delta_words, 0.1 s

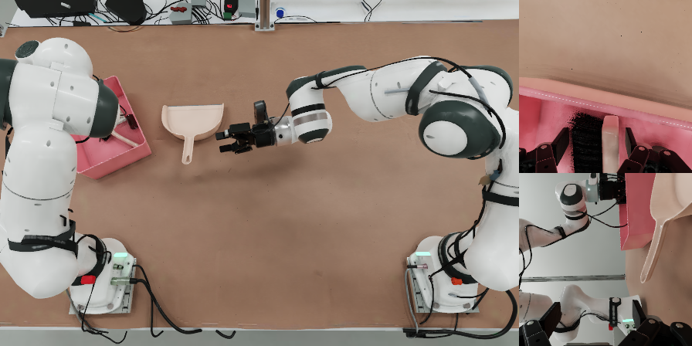R -138 858 426, -98 0 -20, 0 100 0, 86. L -644 1015 623, 0 100 0, 76 0 64, 70. Camera 1036, -1 93 36, 100 1 0

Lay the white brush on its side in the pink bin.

R right 0 tipaway 0 close 1 L up 18 tipaway 0 close 1
